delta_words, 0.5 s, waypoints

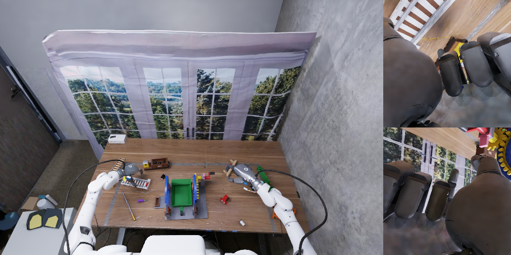R 205 1078 654, -48 82 33, 4 39 -92, 27, tips -72 -143 226, -70 -179 228, -35 -148 128, -15 -150 123, 1 -156 117. L -392 1228 712, -8 100 2, 22 -1 97, 82, tips -69 124 221, -70 222 220, -27 155 120, -5 155 118, 13 161 109. Camera 1312, -1 71 70, 100 1 0

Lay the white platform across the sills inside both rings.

R right 1 away 1 tipaway 0 open 2t500500500m500500500 L left 1 down 26 tipaway 0 open 2t500501500i500499500m500500500l500500500
